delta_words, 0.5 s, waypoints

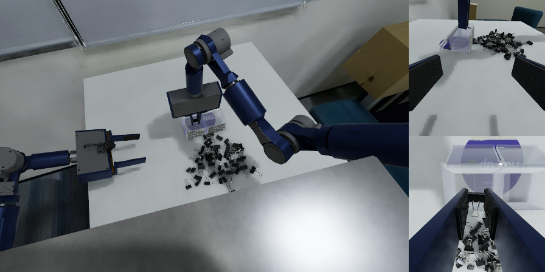R -35 572 419, -4 99 16, 96 -1 28, 18. L -219 570 303, 87 35 34, 36 0 -93, 86. Base. Head -14 58. Camera 655, 0 85 52, 100 0 0

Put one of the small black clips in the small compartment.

R right 2 down 12 away 18 tipaway 1 tipleft 1 close 13 L right 0 tipaway 0 B500500500 E500500
